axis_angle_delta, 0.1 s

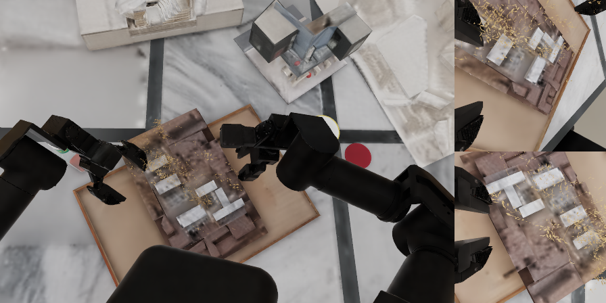R 390 -108 143, -5 31 -95, 100 4 -4, 38. L 331 168 138, -33 -52 -79, -86 51 3, 82. Camera 146 -4 1020, 30 -7 -95, -2 -100 7

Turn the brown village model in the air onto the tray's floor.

right position: -1.6 2.8 -0.5; rotation: -0.27 -0.19 0.94 9.0; gripper: 3.9
left position: 1.3 -2.3 -0.5; rotation: 0.01 -0.12 -0.99 9.0; gripper: 8.2
